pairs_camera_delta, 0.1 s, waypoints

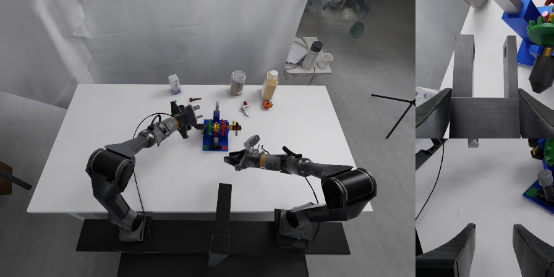R 87 73 890, -83 -5 55, 54 -33 78, 36. L -86 -100 975, 38 -34 86, 30 92 24, 54. Camera 927, 2 -52 -85

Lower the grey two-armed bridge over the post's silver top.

R: position x=-7 y=+30 z=-11 rotation rx=-1.5 ry=-5.8 rz=-4.8 grip=+1 | L: position x=+22 y=+16 z=-20 rotation rx=+4.7 ry=+3.5 rz=+8.2 grip=-42
